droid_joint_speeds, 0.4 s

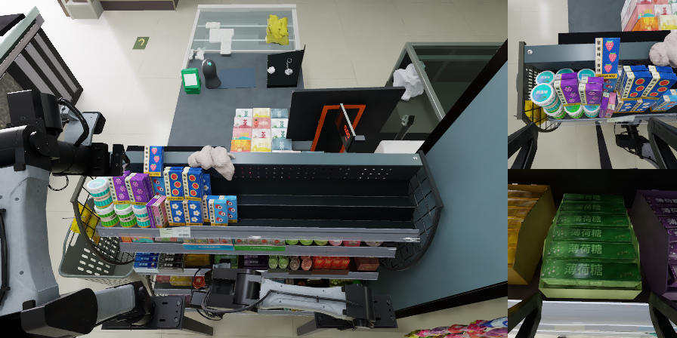R joints 83 184 102 -1 51 79, 179 100 -313, 78 -2 -62, 0 -100 3, 98. L joints 13 76 98 -82 7 12, 277 323 312, 51 -1 -86, -2 -100 0, 98. Camera -80 -27 825, 54 1 -84, -1 -100 -2

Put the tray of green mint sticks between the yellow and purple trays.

[0.30, -0.31, -0.26, -0.45, 0.01, 0.50, 0.00, 0.00, 0.00, 0.00, 0.00, 0.00, 0.00, 0.00]
